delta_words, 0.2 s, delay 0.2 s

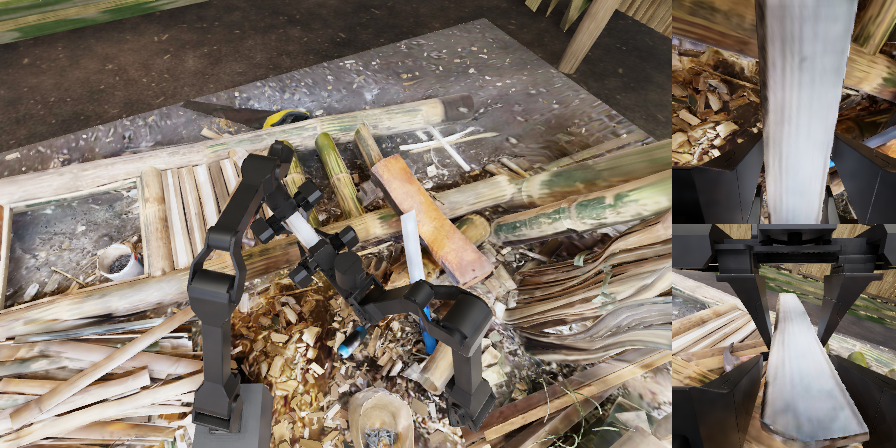R -58 772 476, -58 11 81, 77 -26 58, 50. L -89 773 517, 27 96 9, 77 -27 58, 42. Camera 1100, 1 83 56, 100 -1 0

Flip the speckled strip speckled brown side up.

R right 0 tipaway 0 close 50 L right 0 tipaway 0 close 42
